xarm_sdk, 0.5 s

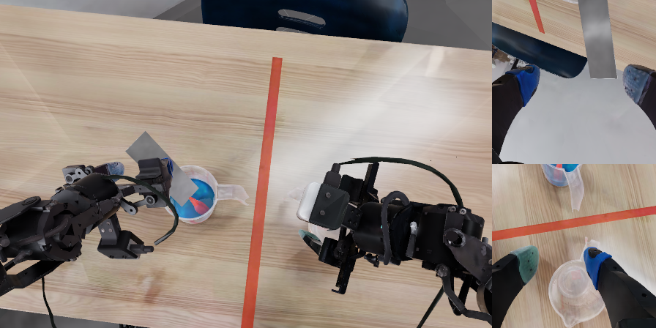R 262 -60 184, 19 62 -76, 98 -18 10, 40. L 305 179 180, 63 -22 -74, -8 93 -35, 74. Camera 141 9 763, 30 4 -95, 13 -99 0
right.set_servo_cartesian([262.4, -60.0, 184.0, 172.5, -39.8, 84.3])
right.set_gripper_position(362)
left.set_servo_cartesian([305.3, 178.8, 180.2, -154.6, 34.9, -159.6])
left.set_gripper_position(682)

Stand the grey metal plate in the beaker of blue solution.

right.set_servo_cartesian([262.6, -60.0, 184.2, 172.5, -39.9, 84.4])
left.set_servo_cartesian([295.4, 183.1, 196.8, -154.5, 34.8, -159.6])
left.set_gripper_position(686)
